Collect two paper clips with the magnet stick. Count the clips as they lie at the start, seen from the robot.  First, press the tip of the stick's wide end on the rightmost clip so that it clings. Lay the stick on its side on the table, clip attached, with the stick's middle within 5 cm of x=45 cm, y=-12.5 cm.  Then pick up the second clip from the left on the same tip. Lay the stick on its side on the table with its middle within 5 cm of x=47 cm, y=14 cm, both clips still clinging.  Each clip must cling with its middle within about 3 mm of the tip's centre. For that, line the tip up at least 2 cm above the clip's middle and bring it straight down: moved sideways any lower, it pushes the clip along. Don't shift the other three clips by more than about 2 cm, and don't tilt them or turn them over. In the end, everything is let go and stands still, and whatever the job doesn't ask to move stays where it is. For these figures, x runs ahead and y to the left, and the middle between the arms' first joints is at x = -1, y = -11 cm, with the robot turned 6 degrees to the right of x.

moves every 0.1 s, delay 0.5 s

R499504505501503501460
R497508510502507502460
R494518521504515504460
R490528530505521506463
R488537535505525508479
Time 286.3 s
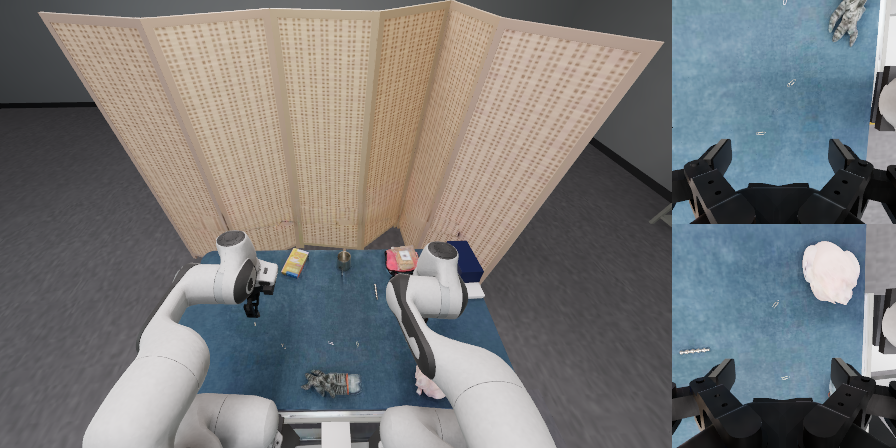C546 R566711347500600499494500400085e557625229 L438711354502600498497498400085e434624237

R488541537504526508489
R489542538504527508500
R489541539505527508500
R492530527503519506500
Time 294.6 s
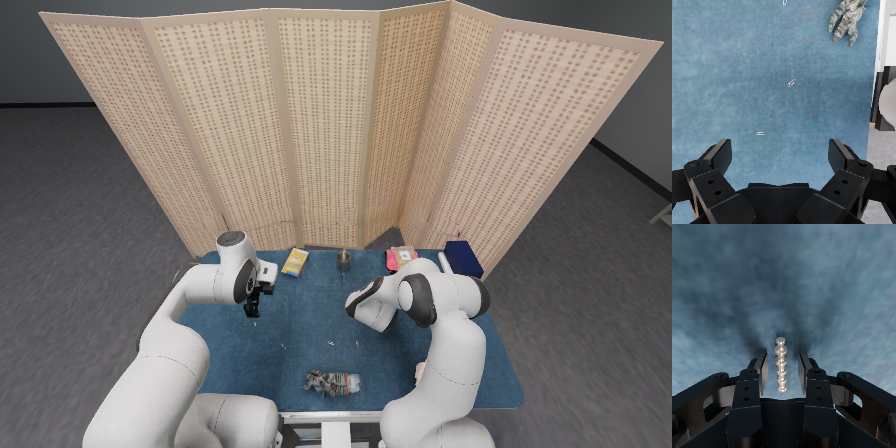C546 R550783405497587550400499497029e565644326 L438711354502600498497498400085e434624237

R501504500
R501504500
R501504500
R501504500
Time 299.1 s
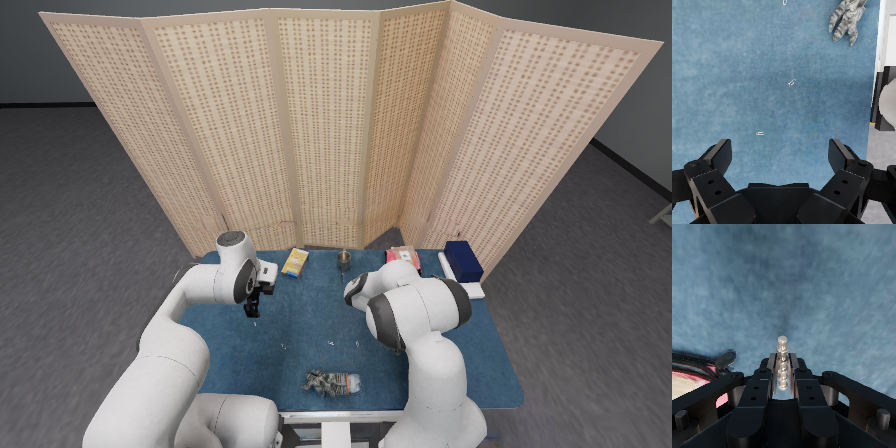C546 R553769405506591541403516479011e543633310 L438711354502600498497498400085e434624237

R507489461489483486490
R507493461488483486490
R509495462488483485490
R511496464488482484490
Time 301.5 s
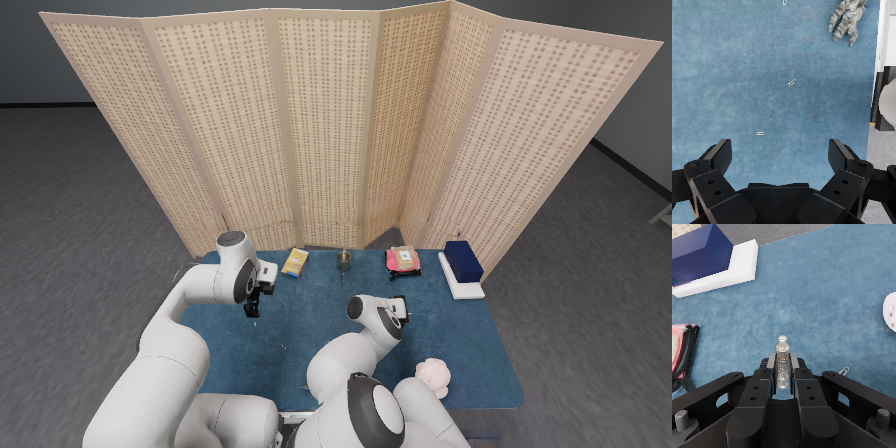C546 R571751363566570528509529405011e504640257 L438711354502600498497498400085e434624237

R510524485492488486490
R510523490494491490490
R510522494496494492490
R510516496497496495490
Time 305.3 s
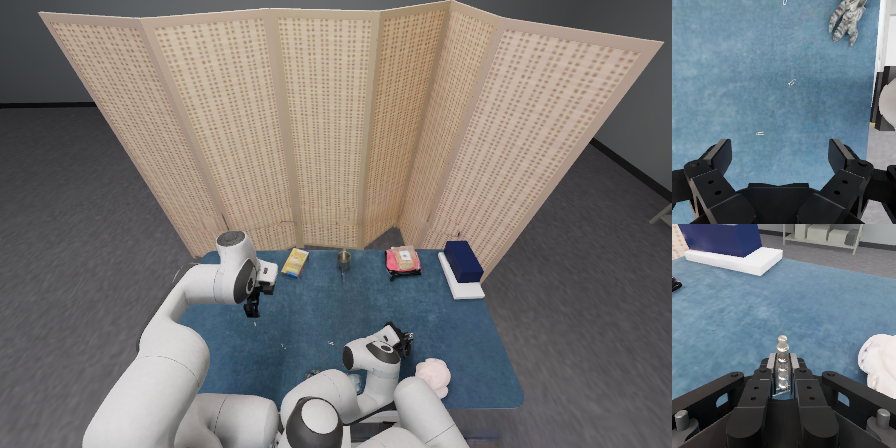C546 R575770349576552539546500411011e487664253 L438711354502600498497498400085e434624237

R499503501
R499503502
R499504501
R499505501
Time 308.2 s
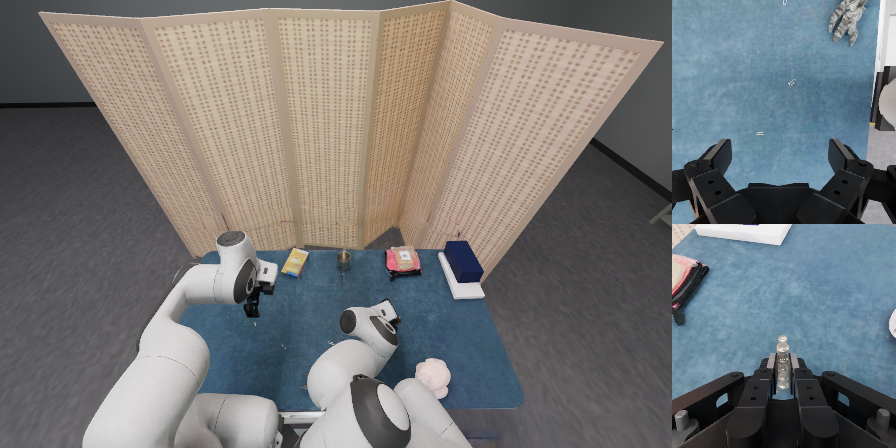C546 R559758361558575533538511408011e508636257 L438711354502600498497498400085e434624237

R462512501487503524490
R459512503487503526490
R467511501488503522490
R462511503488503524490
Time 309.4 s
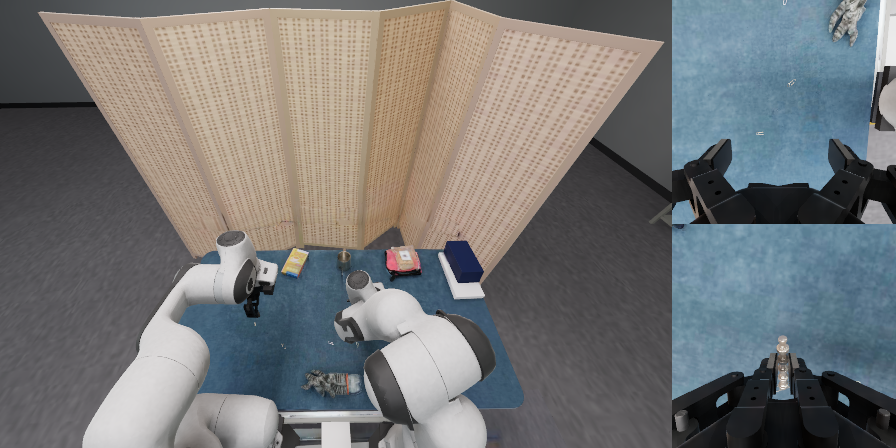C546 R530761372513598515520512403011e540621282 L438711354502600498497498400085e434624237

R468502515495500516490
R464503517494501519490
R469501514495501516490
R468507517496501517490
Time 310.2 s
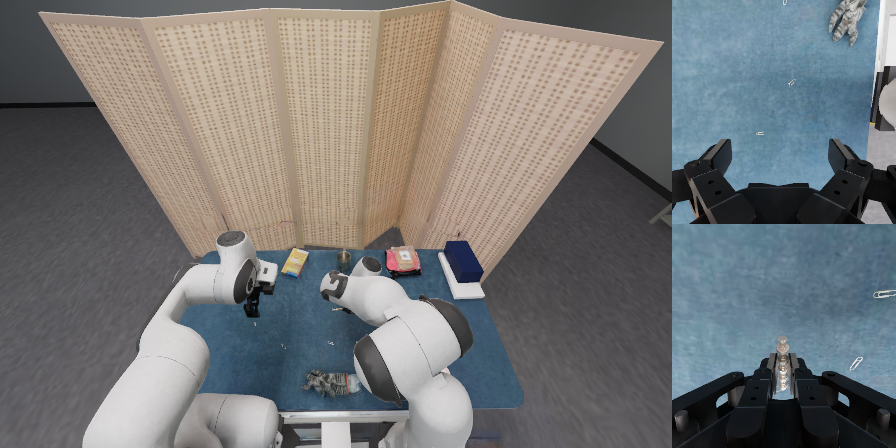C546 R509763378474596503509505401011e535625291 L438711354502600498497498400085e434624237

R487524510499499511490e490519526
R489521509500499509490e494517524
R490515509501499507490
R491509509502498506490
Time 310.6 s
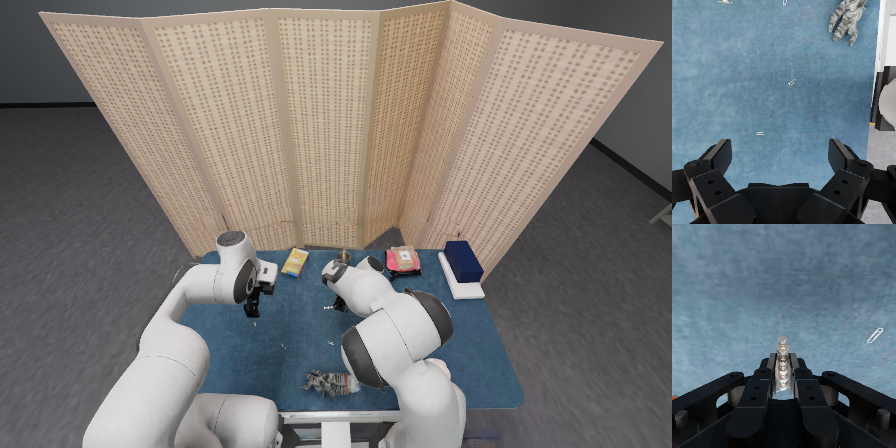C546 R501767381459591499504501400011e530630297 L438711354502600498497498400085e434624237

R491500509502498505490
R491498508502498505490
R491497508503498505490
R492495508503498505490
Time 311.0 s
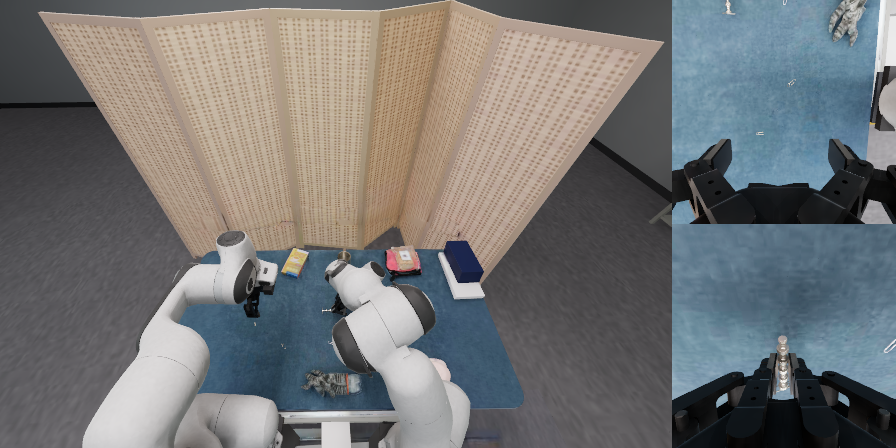C546 R500777381453588497503498400011e526635304 L438711354502600498497498400085e434624237

R493496508503498505490
R493497508503498504490
R493498508503498504490
R494499507503497504490
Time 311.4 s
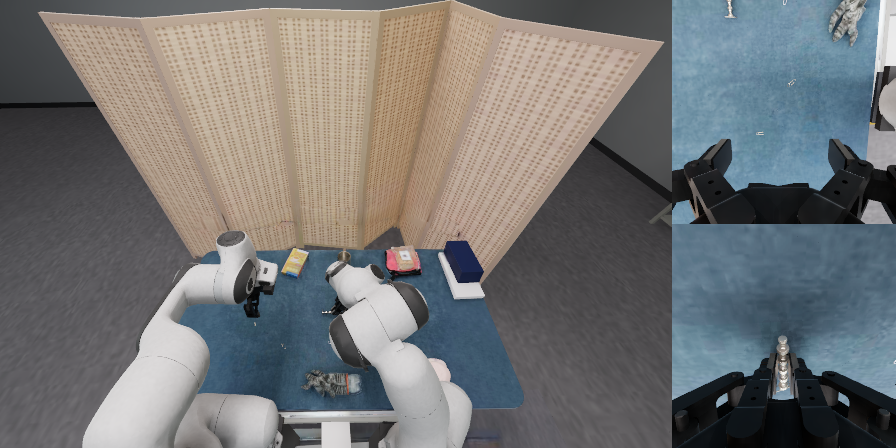C546 R499781382452588496502497400011e524638307 L438711354502600498497498400085e434624237

R494500507503497504490
R494501507502498503490
R494501507502498503490
R494501506502498502490
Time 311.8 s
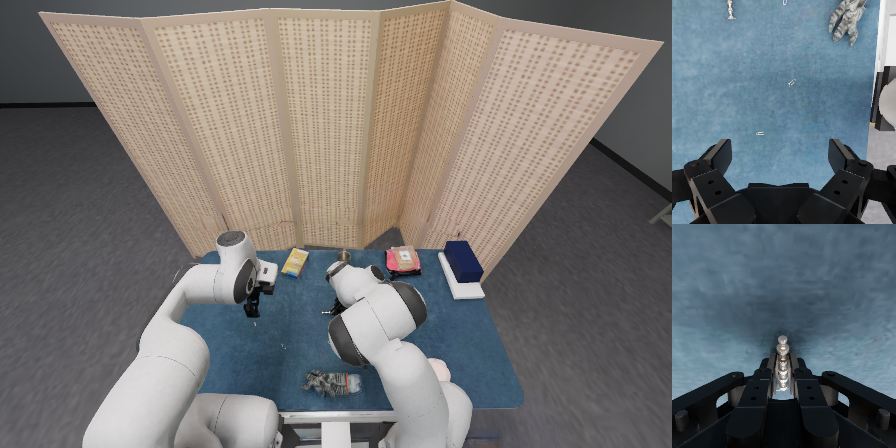C546 R499782382451587497502498400011e524639308 L438711354502600498497498400085e434624237

R495500506502498502490
R495500506502498502490
R495500506502498502490
R495500506502498502490
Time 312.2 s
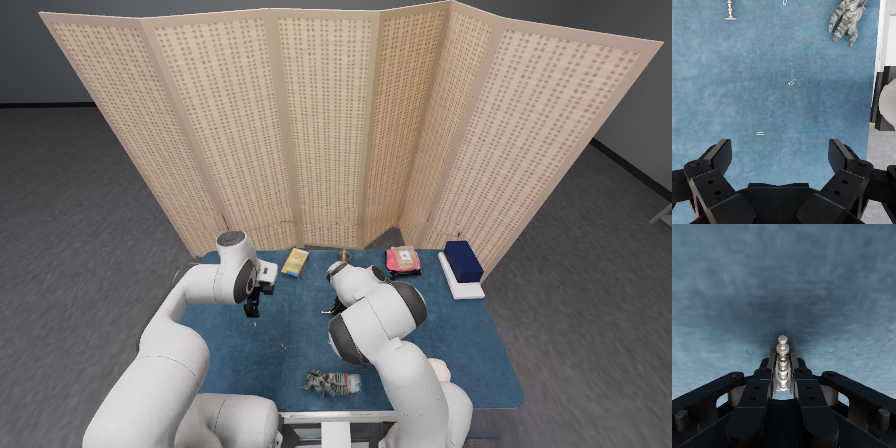C546 R499783382450587497502498400011e524639308 L438711354502600498497498400085e434624237

R495500506502498502490
R495500506502498502490
R495500506502498502518
R495500506502498502518
R495500506502498502518
R495498507503498502506
R495496507503498502500
R495494507503498502500
R498485506502498502500
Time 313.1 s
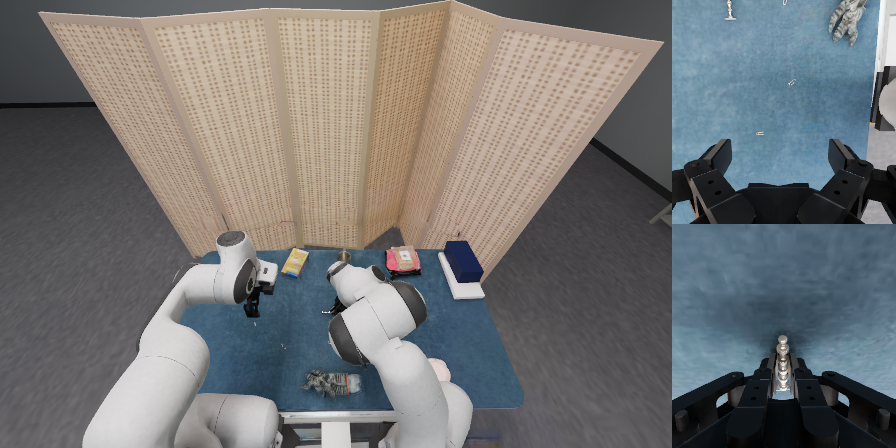C546 R499783382450587497502498400016e524640308 L438711354502600498497498400085e434624237

R501476506502498502500
R507463505502498502500 L505504502500500501460
R513450503502498502500 L511508505500500503460
R515440499 L515512507500500504460
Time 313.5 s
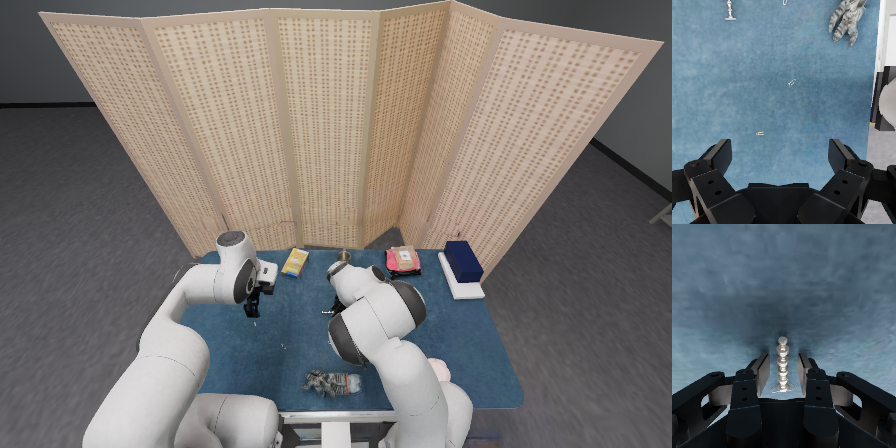C546 R499783382450587497503498400028e524640309 L438711354502600498497498400085e434624237

R518437492500499503500 L525520512500499506461
R521438485500499503500 L532528517500498507477
R524442480499499503500 L538533520500498508486
R517456479499499504500 L530528517500498507500
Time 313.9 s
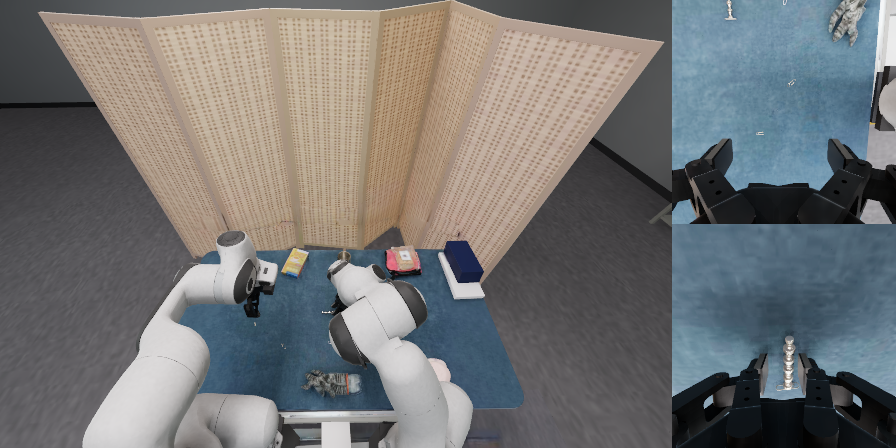C546 R500781384451587498504499400028e525639308 L438711354502600498497498400076e434624238

R520461477498499504500 L529529518499499507500
R524464476498499503500 L529528519500499508500
R530464475498499502500 L533528522500498509500
R522468478499499503500 L527522520500499508500
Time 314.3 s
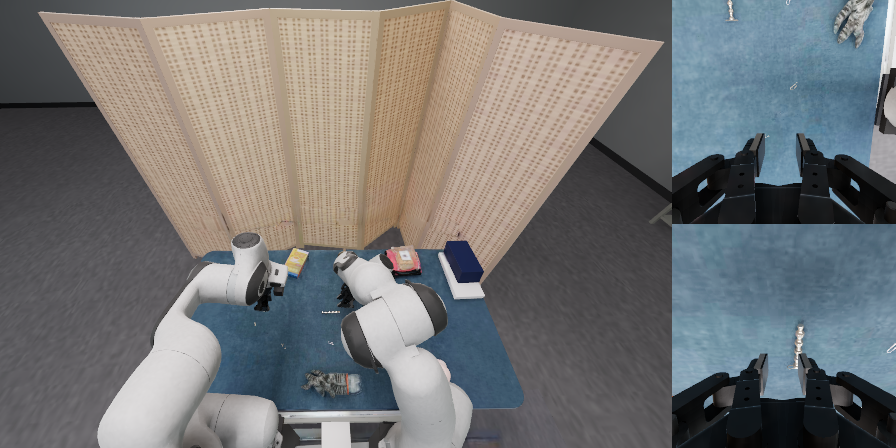C546 R507768387451587499504501400028e532632303 L445714356497600499497499400029e435623240

R523469476499499504500 L530523522500499508500
R526471475499498504500 L531525524500499508500
R532472473498498504500 L535528526501499509500
R525475476499499505500 L529523522500499507500
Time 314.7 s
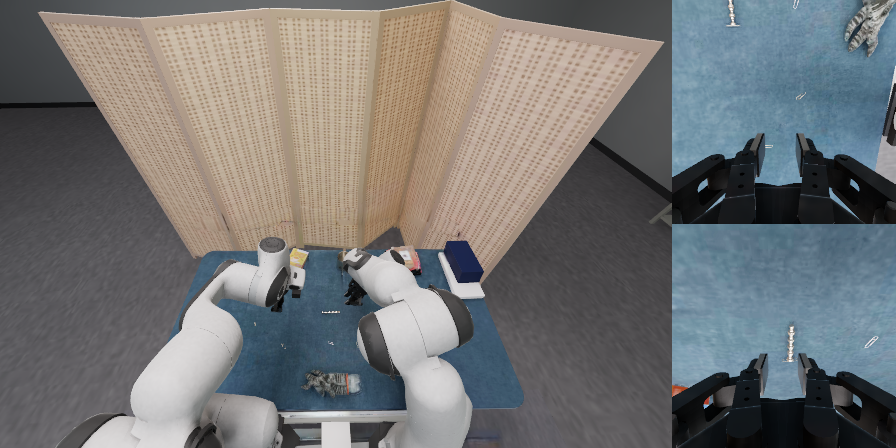C546 R515760385451587499503501400028e540627298 L454722359490599499498499400029e437620249

R526475476499499505500 L532525523500499507500
R528475475499499505500 L533526524500499507500
R532474474499499504500 L537529526501499508500
R524477476499499505500 L531525523500499506500
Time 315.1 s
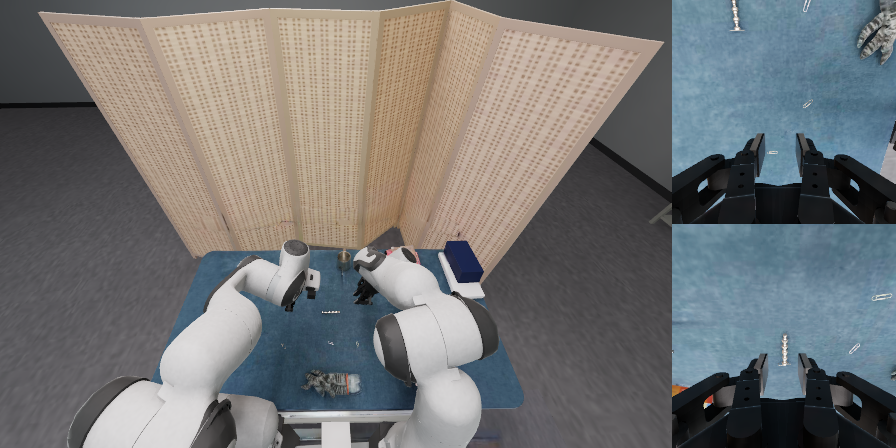C546 R524754383452588499504501400028e547623293 L461728363482598499499499400029e440618258

R524476476499499505500 L534527523500499506500
R526476475499498505500 L535529524500498506500
R530475474499498505500 L538531525500498508500
R522478477499499505500 L532526519499498506500
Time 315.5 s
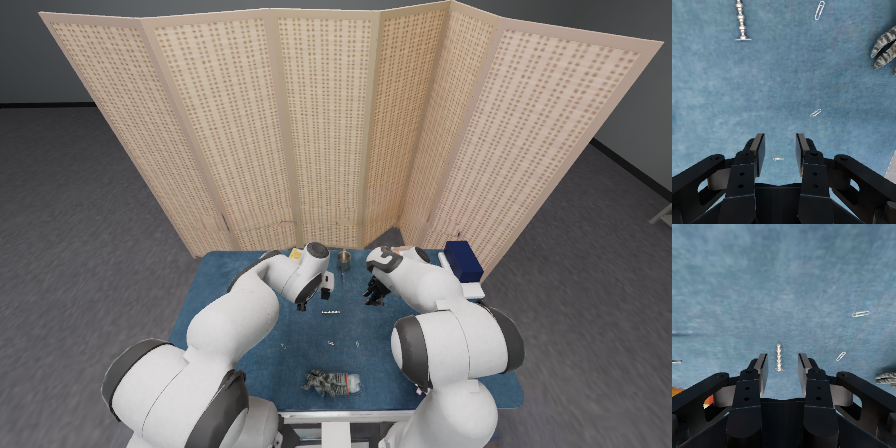C546 R534750380452588499503501400028e555621289 L470735366474597499499499400029e443617270

R523478476500499505500 L533529518499498507500
R525478475500499505500 L533531519499498508500
R529477474500499505500e529498464 L535534521500498509500
R521480477500499505500e524499469 L530528518500499507500
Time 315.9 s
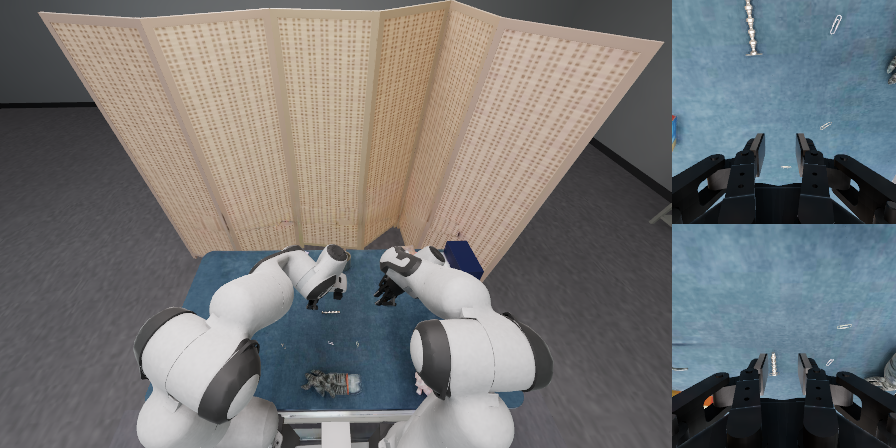C546 R545746377453588499504500400028e562619284 L478741371468595500500500400029e445618284

R523480477500498504500 L529534517500499507500
R525479477500497503500 L526538517500498508500
R527479477500497503500 L524540518500498509500
R521480480501497504500 L521535516500498507500
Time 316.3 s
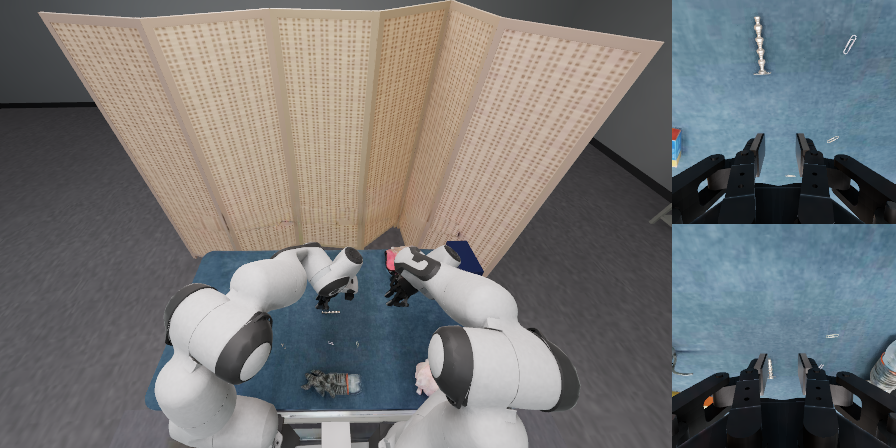C546 R555742375452588499503500400028e568618279 L486748375462592500501500400029e448622298

R511483485501497504500 L516535514500498505500
R502487488501497503500 L511531512501499504500
R497490489501496503500 L506527511502499503500
R496492489501496503500 L505524510502499502500
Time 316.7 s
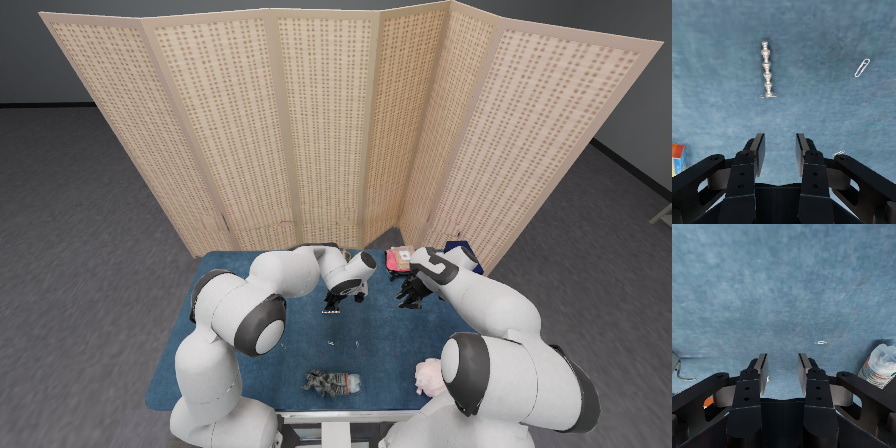C546 R565738371451587498502499400028e572618275 L493757378456590499501499400029e453628310

R496493489501496503500 L506520509
R496493490501496503500 L507518509
R496493490501496503500 L507517509
R496493490501496503500 L508517509
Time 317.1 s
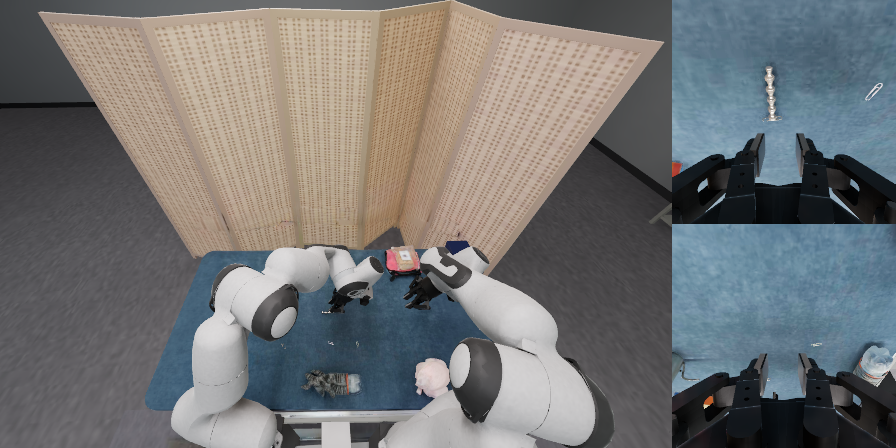C546 R570735369450587499501499400028e574618271 L497766379452588498502498400029e457635319

R496493490501496503500 L508518509
R496493490501496503500 L508518509502500501500
R497493491501497502500 L507516509
R497494493 L507513509
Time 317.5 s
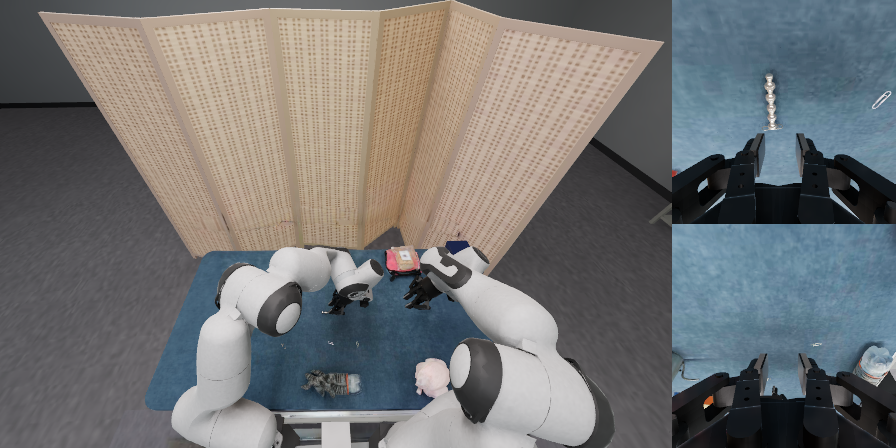C546 R570735369450587499501499400028e575618271 L497770380451587497502498400029e458638322

R496497495 L506510509
R496500496 L505508508
R496502496 L505507508
R496502497 L505506506
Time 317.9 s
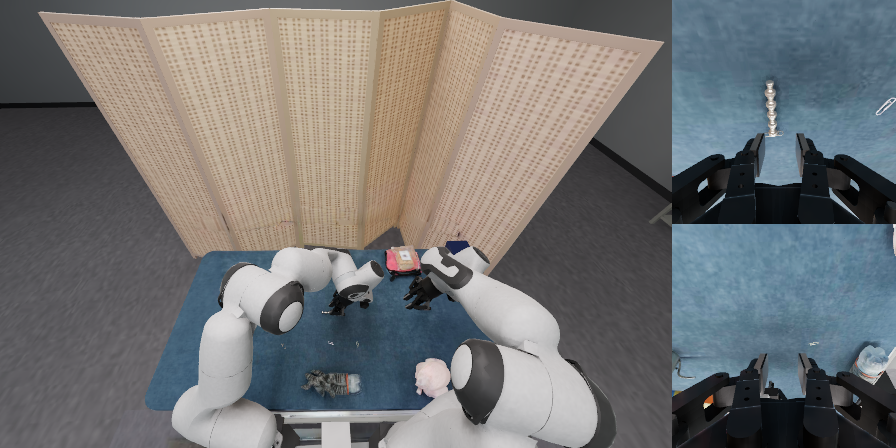C546 R570735368450586498503499400028e575618271 L497773380450587497502498400029e459639323

R497502497 L504506505
R497502497 L503505505
R497502497 L503505505
R497502497 L503505504
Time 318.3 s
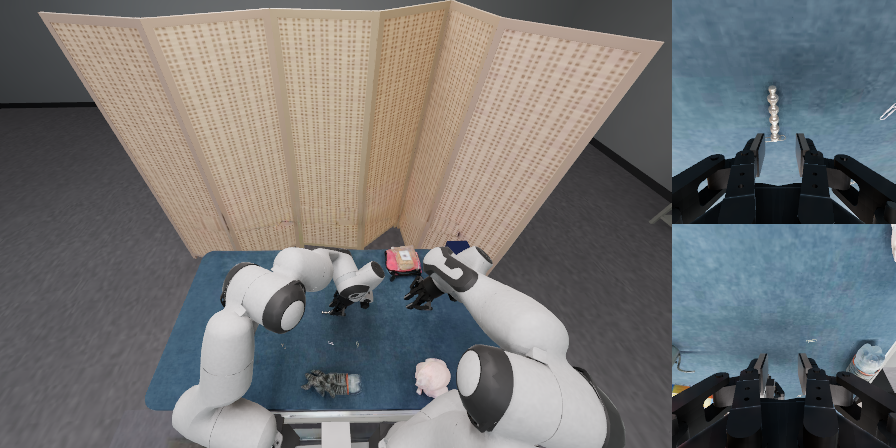C546 R570733368449586498504501400028e576618268 L498774381450587497502498400029e460641324

R497502497 L503505504
R497502498 L503505504
R497501499 L503505504
L503505504
L503505503
L503504502
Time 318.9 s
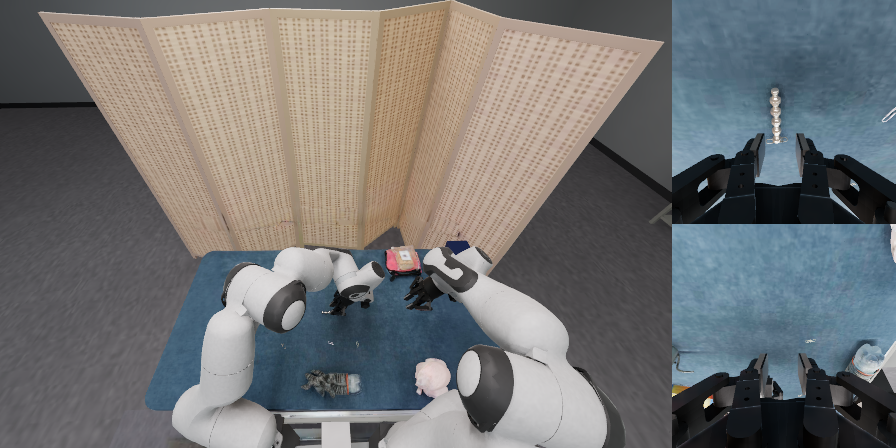C546 R570733367449586498505500400028e576618268 L498774381450587497502498400029e460641325

L502502502
hold
hold
L499498500
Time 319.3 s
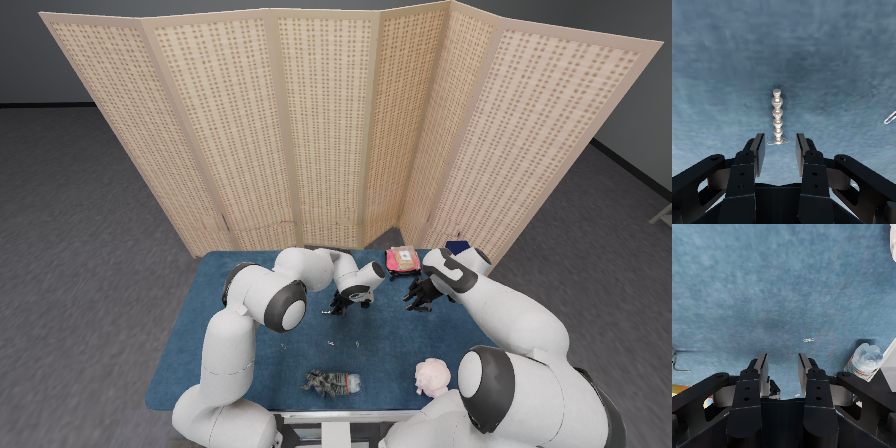C546 R569734366448586497505500400028e577618268 L498775381450586498502499400029e460641325

L499498500
L499498499
L499498499
L499498499
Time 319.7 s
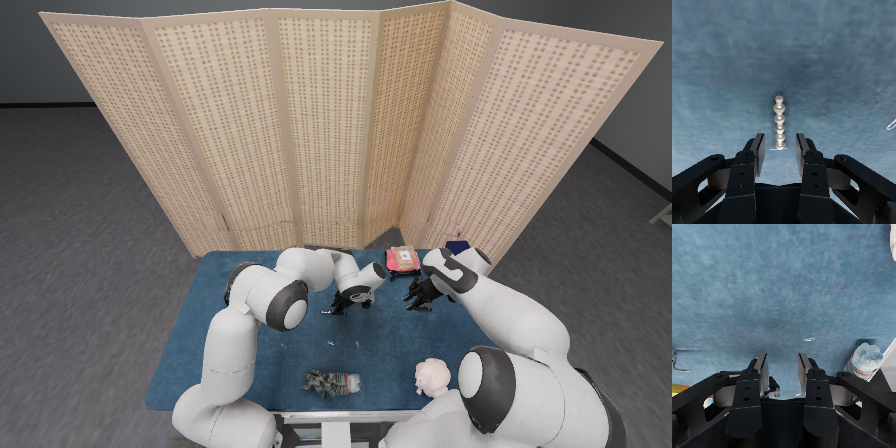C546 R569734367448586497505500400028e577618268 L499776382450586498502499400029e461643326

L499498499
L499498499
L499504500
L500509500
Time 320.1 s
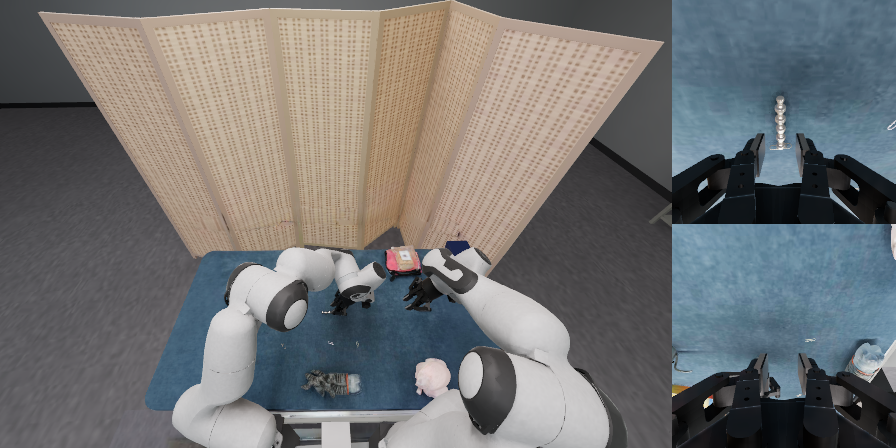C546 R569734367449586498505500400028e577618268 L499776382450586498502499400029e461643326

L500513500
L501516500
L501516500
L502513500
L502510501
L502507502
L502506502
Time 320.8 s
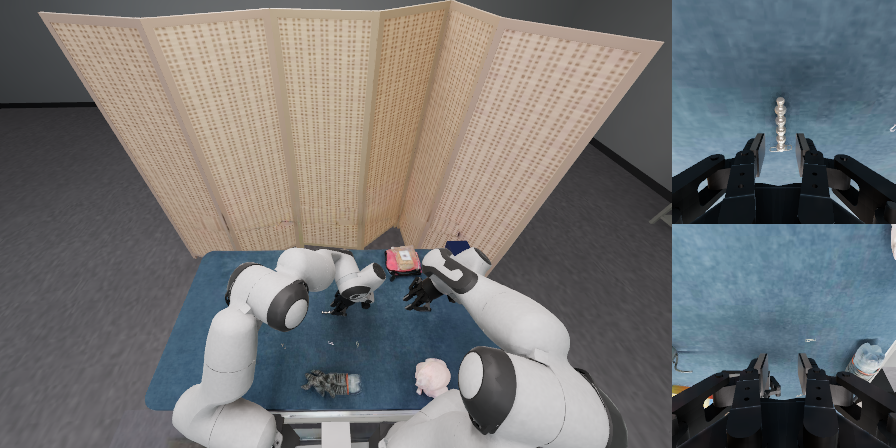C546 R569734367449586498504500400028e577618268 L499778382449586499502500400029e461643326

L502506502
L502506502
L502506502
L502506501
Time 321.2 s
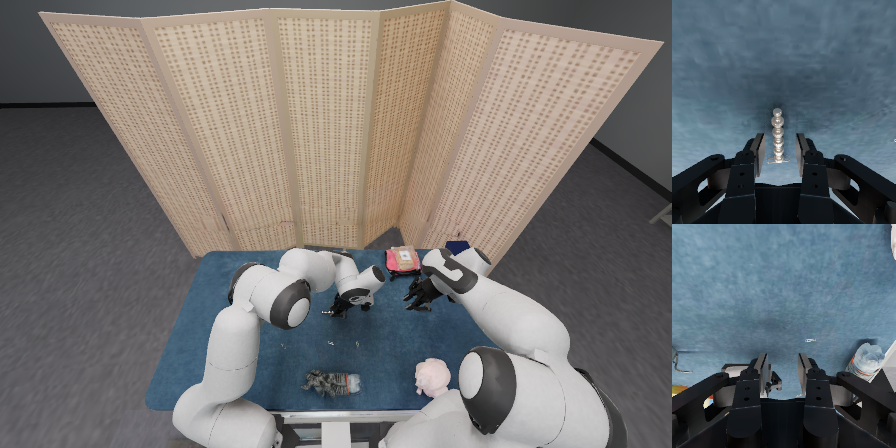C546 R569734367449586498504500400028e577618268 L499781382449586498502499400029e462645328

L502505501
L501504501
L501503502
L501503502
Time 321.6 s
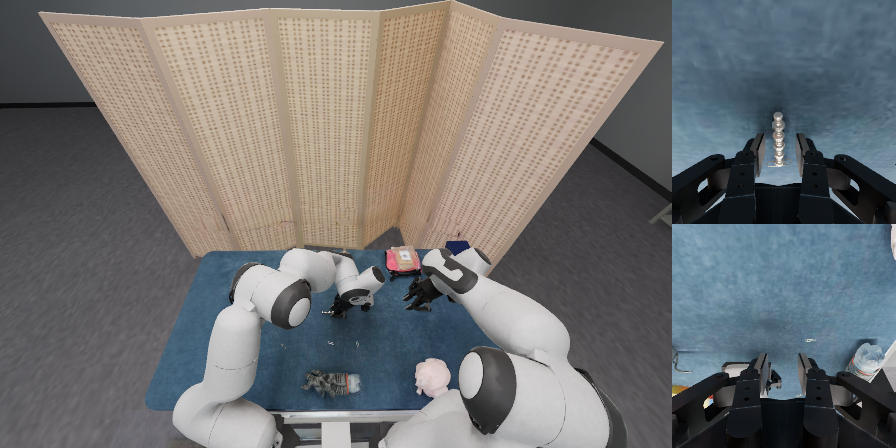C546 R569734367449586498504500400028e577618268 L499782382449586498502499400029e462646328

L501503502
L501503502
L501503502
L501503502
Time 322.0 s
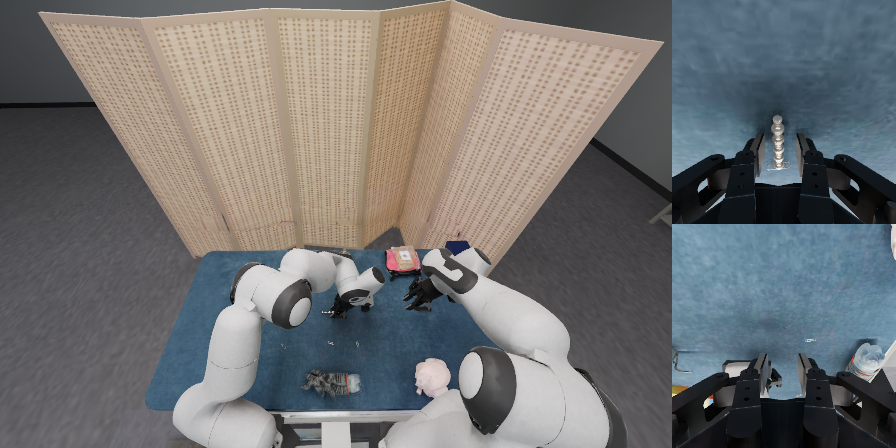C546 R569734367449586498504500400028e577618268 L499783382449586498502499400029e463646328

L501503502
L501503502
L502503501
L502503501
L502501501
L502499501
L502499501
L502499501
L502499501500500499492
L502499501500500499492
L501499501500500499489
L500500499
L500500499500500500492
hold
L500501500500500499491
L499500500500499499495
L499500500500499499488
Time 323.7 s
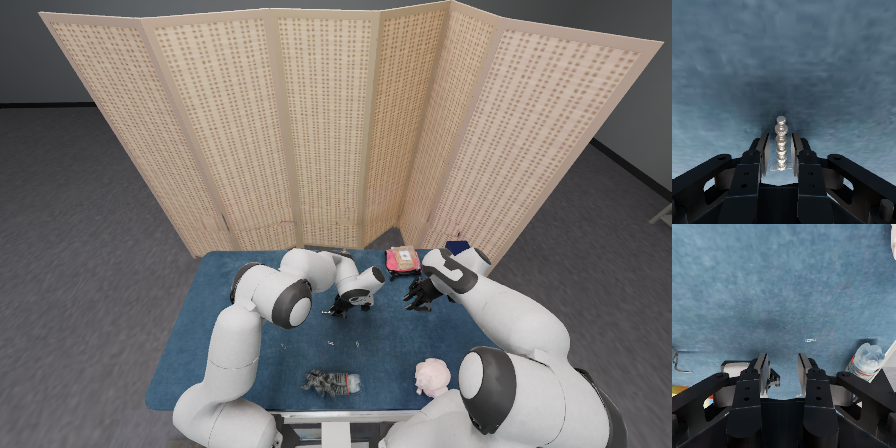C546 R569734367449586498504500400028e577618268 L499783382450586499502500400019e463646328

L499500499500500499490
L499500498499500500490
L499500498499500500490
L499500498
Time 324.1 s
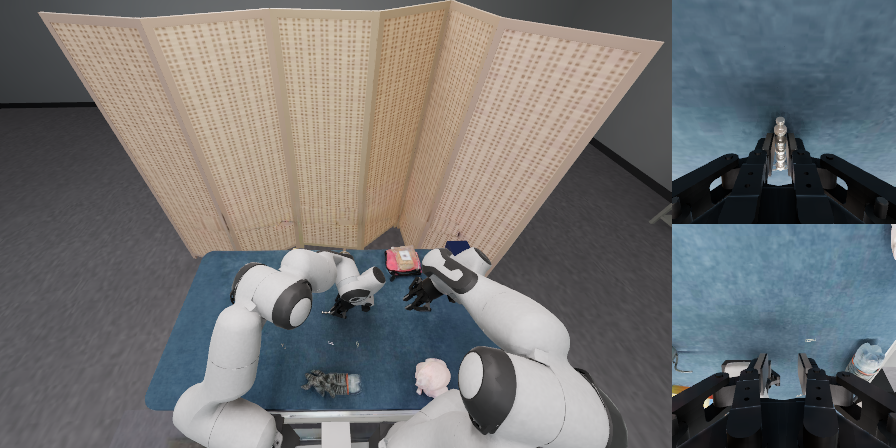C546 R569734367449586498504500400028e577618268 L499783382450586499502500400012e463646328

L499500498
L499500498
L499500498
L499500498
L499500498
L499500498
L499500498
L499500498
L499500498
L499500498
L499500498
L499500498
L499500498
L499500498
L499500498
L499487498500499498490
L498473498500499496490
L496458496501498488490
L493444495503497480490
L483436490506496475490
L472434483507496474490
L462441474508496474490
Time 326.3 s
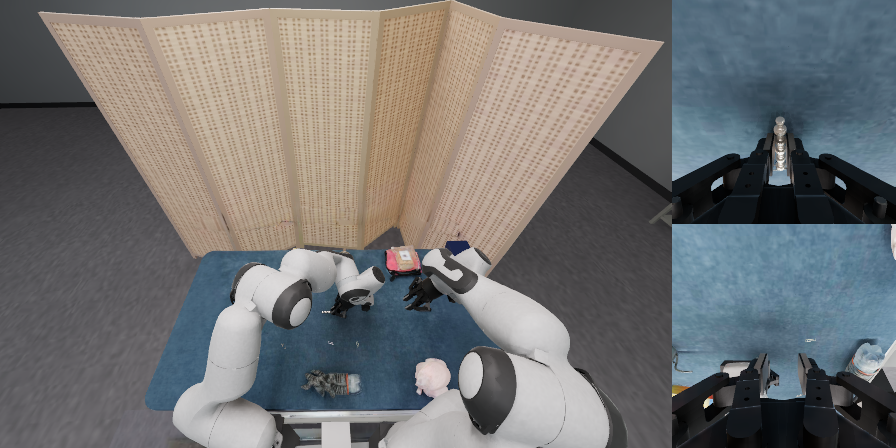C546 R569734367449586498504500400028e577618268 L499783383450587499502500400011e462645328

L457450467508496475490
L454461463508496475490
L453469463508496477490
L462478471508497485490
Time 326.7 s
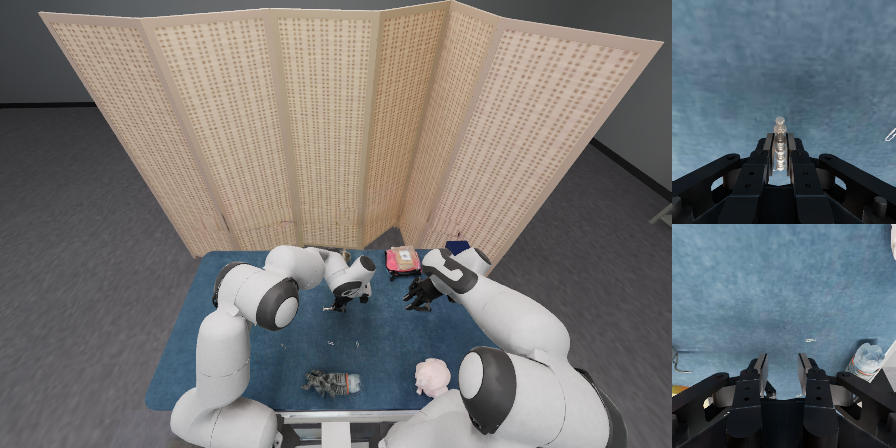C546 R569734367449586498504500400028e577618268 L501773384469595497506499400011e454637322

L461480473509496486490
L465479473509496483490
L461478472509496478490
L455477470510495477490
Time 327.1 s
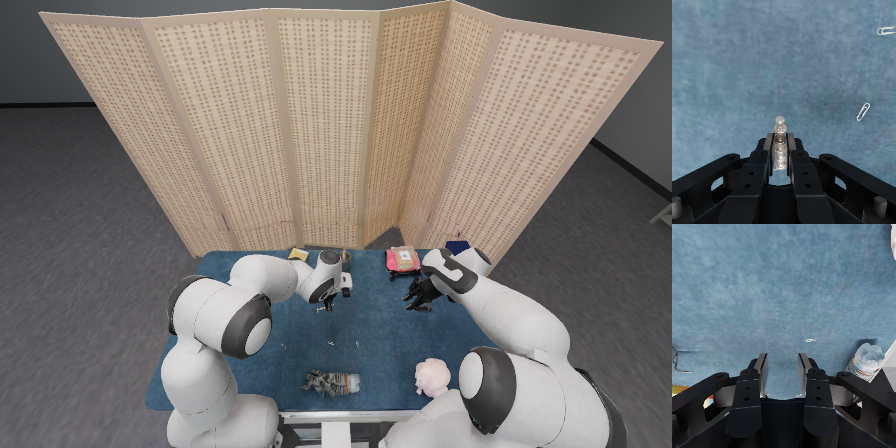C546 R569734367449586498504500400028e577618268 L492761377499600500511500401011e445624303

L463479476509496483490
L465479473508496482490
L470477471506497479490
L481480477505498483490
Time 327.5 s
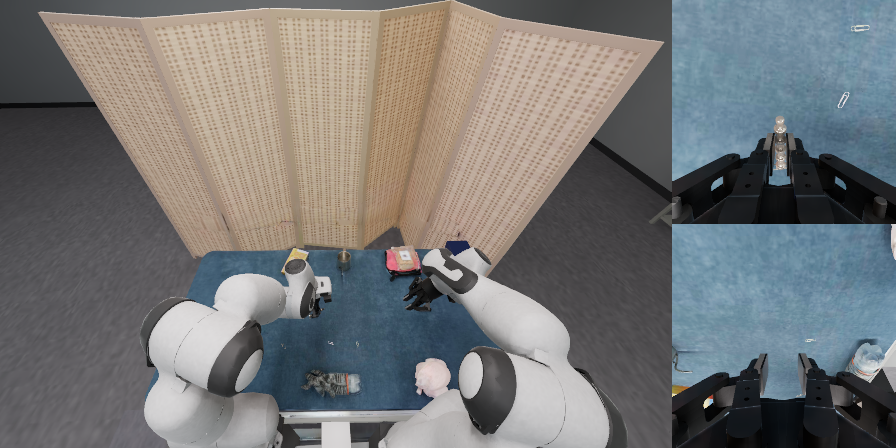C546 R569734367449586498504500400028e577618268 L483758370519598504515501401011e444619288

L478480476506497481490
L477480474506496479490
L483482478506497482490
L477483476506497480490
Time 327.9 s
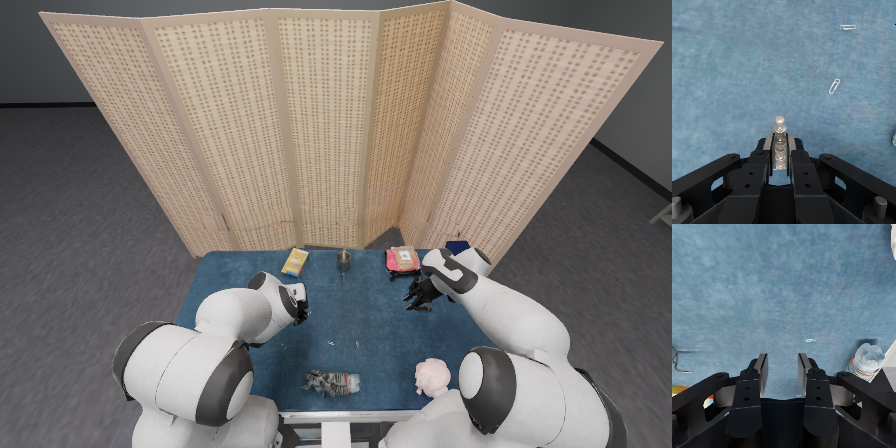C546 R569734367449586498504500400028e577618268 L470756364538592511521504402011e441617277

L475484474507496478490
L482485479506497482490
L478492478507496480490
L478498477506496478490
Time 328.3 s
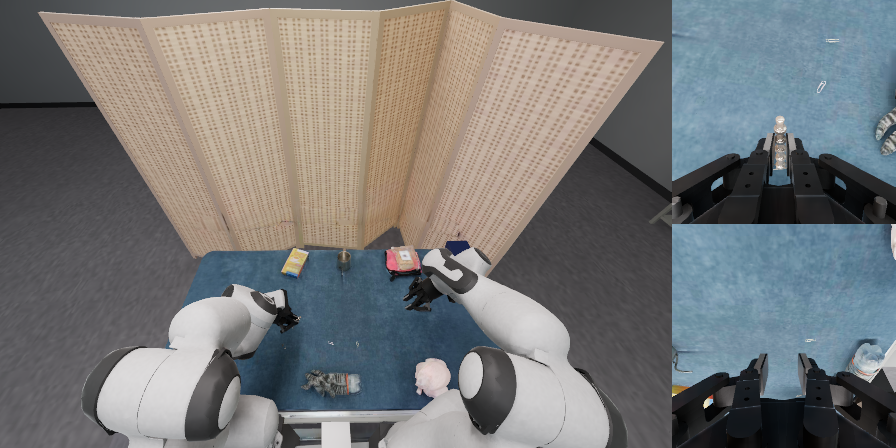C546 R569734367449586498504500400028e577618268 L462753358553583515524502403011e437617270

L484499481505498482490
L487513485503499486490
L492521489501501490490
L497525492500502491490
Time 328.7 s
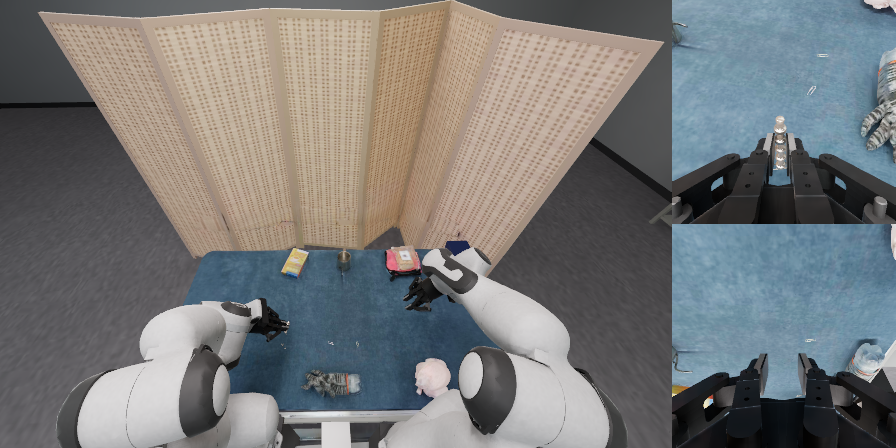C546 R569734367449586498504500400028e577618268 L454752352567571520528501404011e433617268

L496524498500501491490
L496519502501500493490
L497516505501499495490
L499513506501499496490
